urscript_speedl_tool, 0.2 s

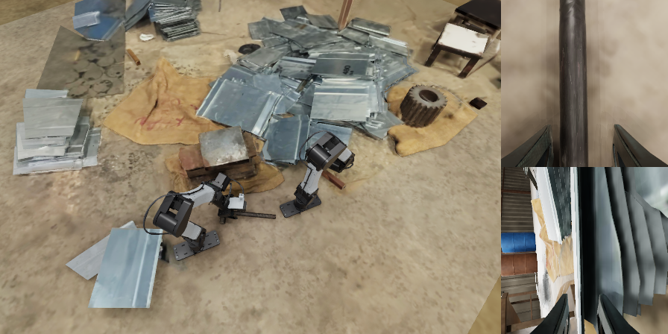R 301 1130 855, -65 33 69, 29 94 -17, 23. L -63 1205 557, 52 85 -7, -11 -1 -99, 43. Camera 1233, 0 83 56, 100 0 0

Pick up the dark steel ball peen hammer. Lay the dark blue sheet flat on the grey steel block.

speedl(in_tool([-0.051, -0.008, 0.057, 0.01, -0.01, 0.01]), a=5) # right
rq_move(193) # right
speedl(in_tool([-0.015, 0.008, 0.019, -0.05, -0.01, -0.02]), a=5) # left
rq_move(255) # left
